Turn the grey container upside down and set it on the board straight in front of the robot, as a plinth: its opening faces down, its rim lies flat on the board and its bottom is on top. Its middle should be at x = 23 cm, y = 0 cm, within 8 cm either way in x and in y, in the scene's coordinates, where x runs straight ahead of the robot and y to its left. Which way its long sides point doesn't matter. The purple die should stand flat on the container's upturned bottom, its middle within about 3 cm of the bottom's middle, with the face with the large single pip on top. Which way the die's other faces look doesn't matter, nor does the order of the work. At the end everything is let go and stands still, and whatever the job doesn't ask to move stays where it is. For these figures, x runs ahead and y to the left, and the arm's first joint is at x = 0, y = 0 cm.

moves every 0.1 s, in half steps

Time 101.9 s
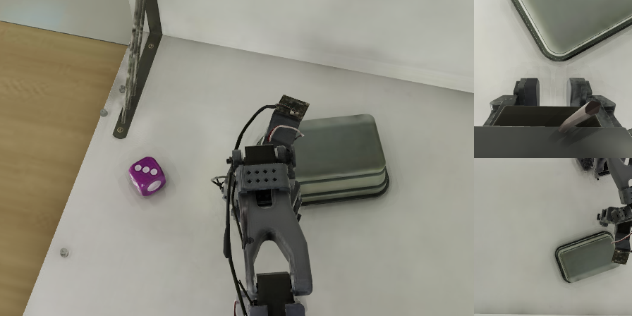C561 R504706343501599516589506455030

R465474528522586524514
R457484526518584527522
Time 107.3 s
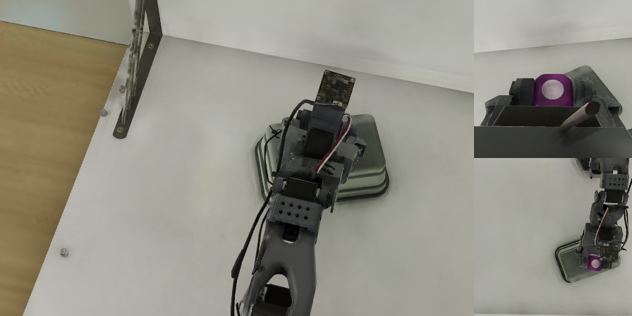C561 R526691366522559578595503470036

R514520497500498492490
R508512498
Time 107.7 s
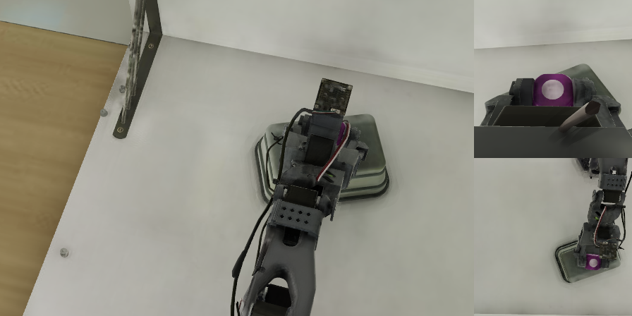C561 R526692366523557579596501471036

R504500499
R504500499
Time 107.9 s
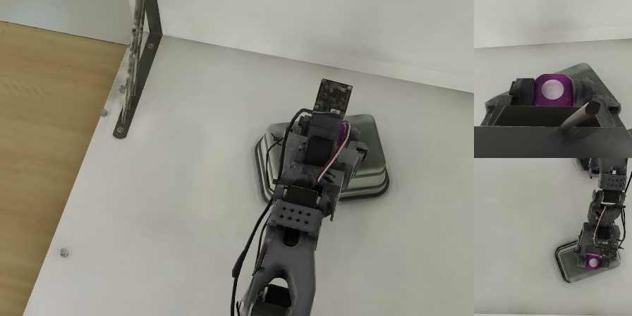C561 R526693366523557578596501471036

R504502499
R504500501
R504500499
R504498499
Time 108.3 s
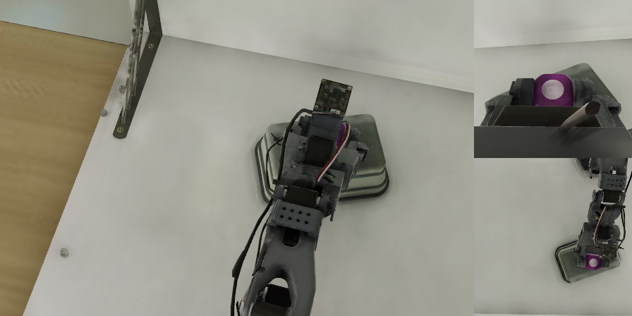C561 R526693366523557578596501471036

R504500501
R504500499
R506500499
R504500501
R504500499
R506500499502502498514
R504498501502502498512
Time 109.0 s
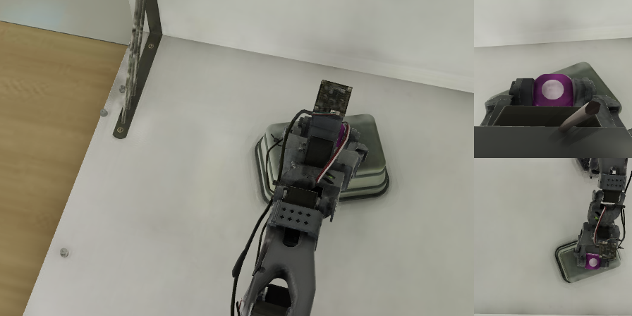C561 R526693366523557579596501471038

R504500499500502500526
R504500499500502500522
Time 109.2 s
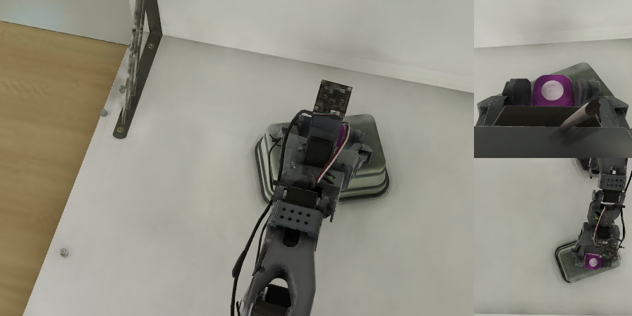C561 R526693366523557579596501471051

R503490497496502501522
R503480493494502501515
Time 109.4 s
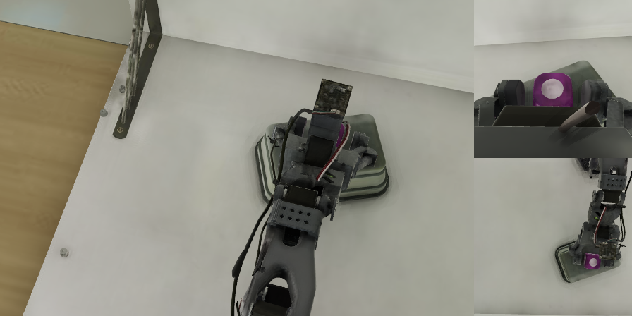C561 R526693365523559577596501471063

R501456485492502500524
R499438478490502502520
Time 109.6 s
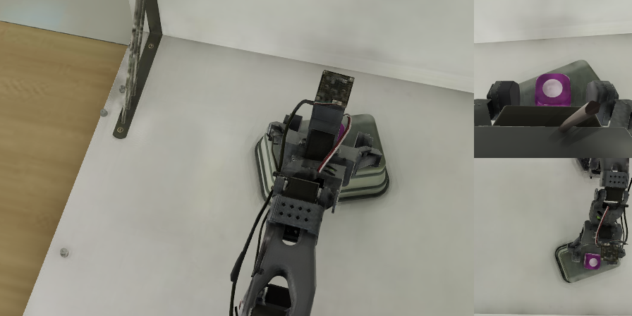C561 R526688363522563574595501470073

R496428472502502498525
R494430464511502495518
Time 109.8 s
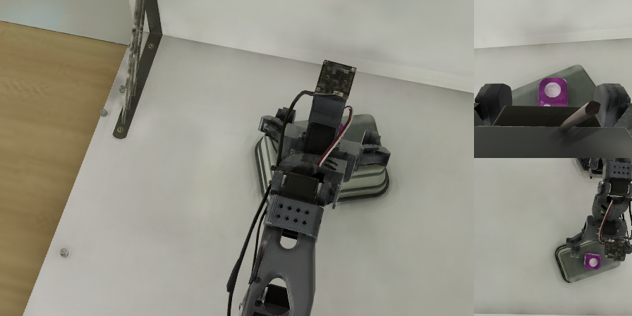C561 R525682360523563575595501470086

R495450468511502495515
R497466476511502495509
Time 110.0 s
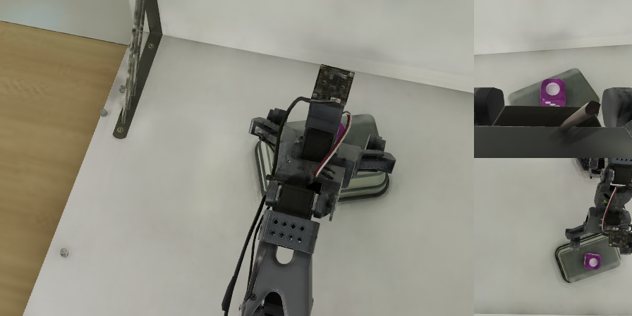C561 R524677357523559577595501470095

R501486485503502497505
R503494495
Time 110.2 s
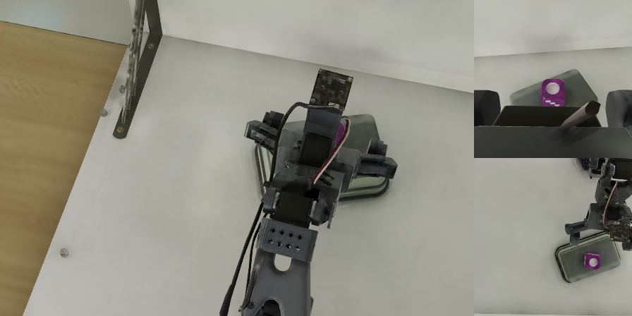C561 R523676356524558578595501470098

R505498497
R506500499
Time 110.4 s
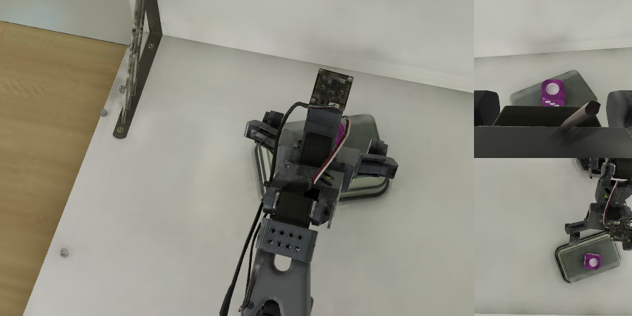C561 R524675356524557578595501470099

R504500499
hold
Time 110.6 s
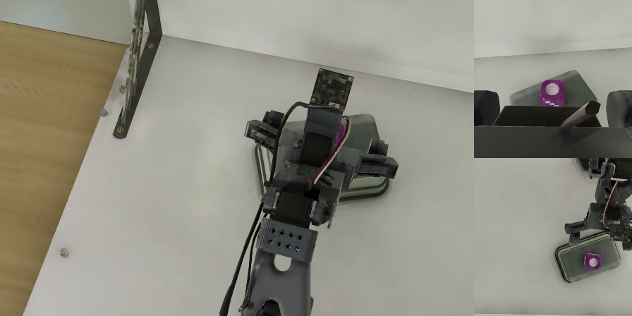C561 R524675356524557578595501470099

hold
hold
R503500497
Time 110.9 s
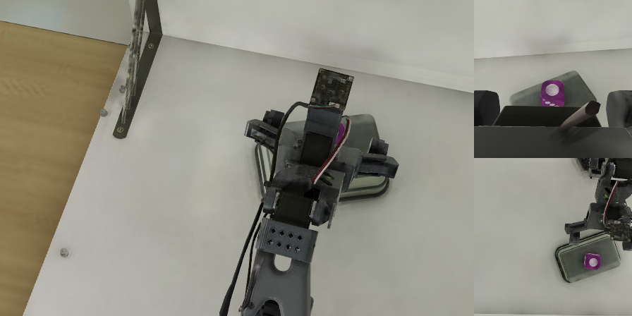C561 R524675356524557579595501470099

R503502497
hold
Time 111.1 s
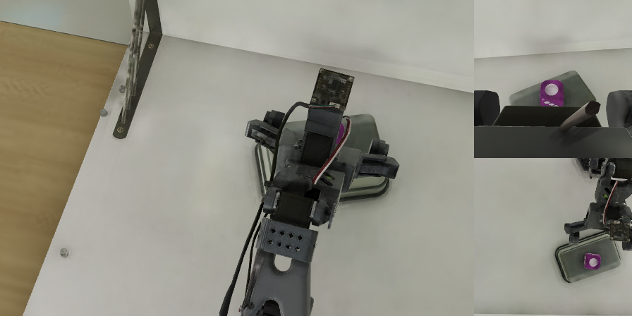C561 R524675356524557578595501470099

hold
hold
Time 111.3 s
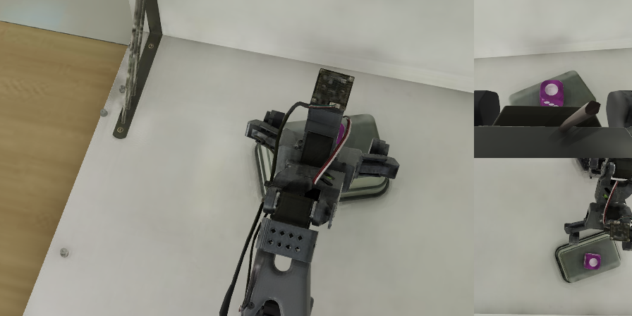C561 R524675356524557578595501470099

hold
hold
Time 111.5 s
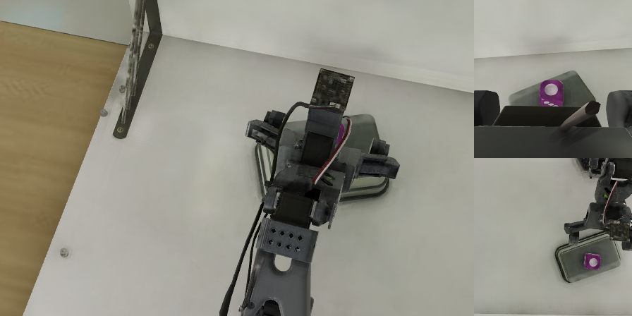C561 R524675356525557578595501470099

hold
hold
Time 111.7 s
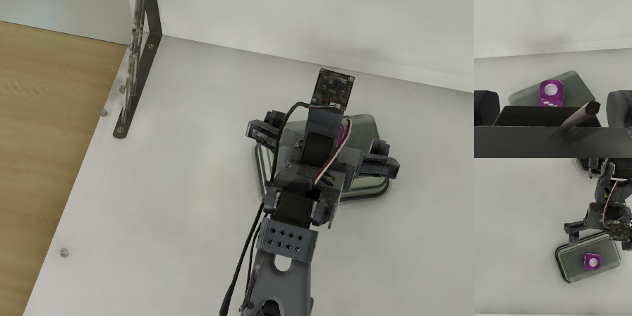C561 R524675356525557578595501469099

hold
hold
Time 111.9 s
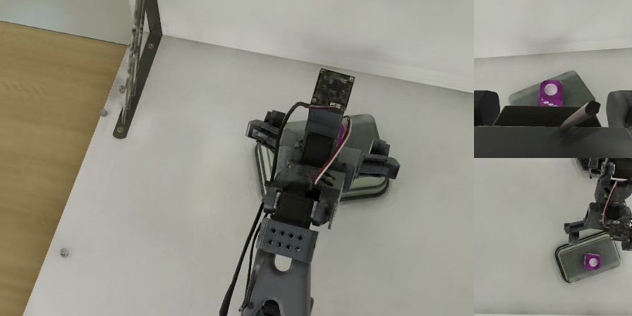C561 R524675356525557578595501469099

hold
hold
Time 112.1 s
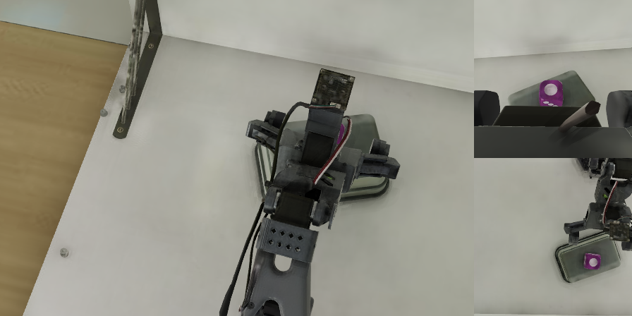C561 R524675356525557578595501469099

done
